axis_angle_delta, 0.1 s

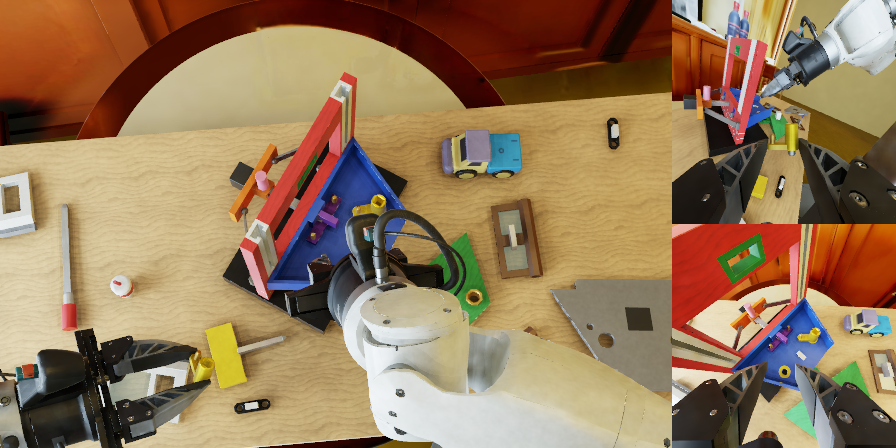R 328 -23 195, 56 15 -82, 10 -99 -11, 34. L 239 142 193, 17 -96 -21, -91 -24 35, 35. Camera 110 14 1064, 29 -4 -96, -12 -99 0

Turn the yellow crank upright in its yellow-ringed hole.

right position: -3.4 5.2 2.6; rotation: 0.52 0.83 0.21 12.2; gripper: 3.3
left position: 0.0 0.0 0.0; gripper: 0.0
